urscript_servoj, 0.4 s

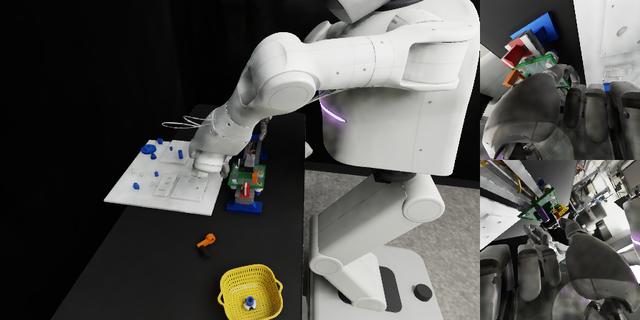R joints 72 -55 -9 99 -87 -13 12, 364 -17 170, -19 72 -66, -93 -35 -11, 39, tips -49 -71 199, -46 -119 199, -24 -78 97, -5 -82 91, 16 -87 80. L joints 100 -20 -57 66 -93 -33 28, 445 108 95, -1 -8 -100, 43 -90 7, 0, tips -38 90 189, -39 95 188, -25 77 99, -5 79 94, 14 83 85. Camera 247 833 733, 15 -78 -61, -98 -19 0
servoj([1.2518, -0.9517, -0.1572, 1.7323, -1.5133, -0.2292, 0.2112]) # right
rq_move(147) # right
set_thumb([-0.049, -0.071, 0.199]) # right
set_index([-0.046, -0.119, 0.199]) # right
set_middle([-0.024, -0.078, 0.097]) # right
set_ring([-0.005, -0.082, 0.091]) # right
set_little([0.016, -0.087, 0.080]) # right
servoj([1.7455, -0.3569, -0.9950, 1.1561, -1.6283, -0.5817, 0.4894]) # left
rq_move(255) # left
set_thumb([-0.038, 0.090, 0.189]) # left
set_index([-0.039, 0.095, 0.188]) # left
set_middle([-0.025, 0.077, 0.099]) # left
set_ring([-0.005, 0.079, 0.094]) # left
set_little([0.014, 0.083, 0.085]) # left

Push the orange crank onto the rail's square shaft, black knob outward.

servoj([1.5687, -0.9716, -0.1982, 1.9480, -1.7471, 0.2650, 0.0028]) # right
rq_move(123) # right
set_thumb([-0.051, -0.068, 0.200]) # right
set_index([-0.047, -0.122, 0.200]) # right
servoj([1.7324, -0.3113, -1.0136, 1.1283, -1.6792, -0.5999, 0.4752]) # left
set_little([0.014, 0.083, 0.084]) # left
